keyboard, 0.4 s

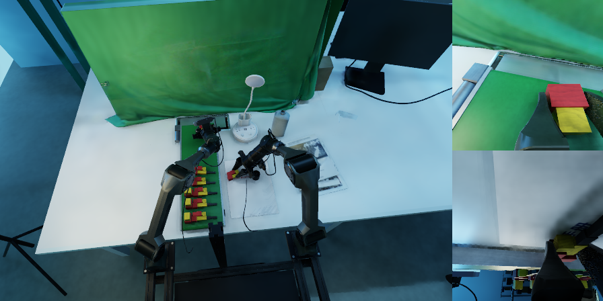R 34 1016 507, -61 76 -22, 34 0 -94, 35. L -135 988 756, -30 50 81, 94 0 34, 48. Camera 1040, -1 85 53, 100 2 0

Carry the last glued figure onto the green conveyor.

R> x35 L> w1 x5
